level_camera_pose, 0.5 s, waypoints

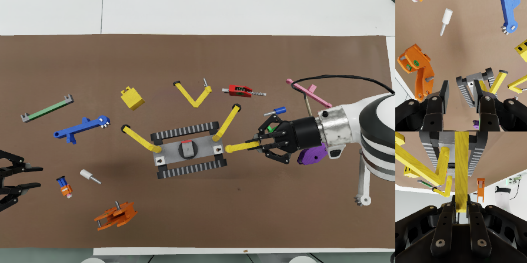R 150 555 28, -85 50 -18, 25 6 -97, 17. L -377 480 -52, 36 93 3, 12 -8 99, 34. Camera 748, 0 99 11, 100 0 0
R538639257415550482525506403017 L406620237536593503512492599034

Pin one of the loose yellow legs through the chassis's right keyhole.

R534647256415550484518500402000 L405622238532595502514493599035
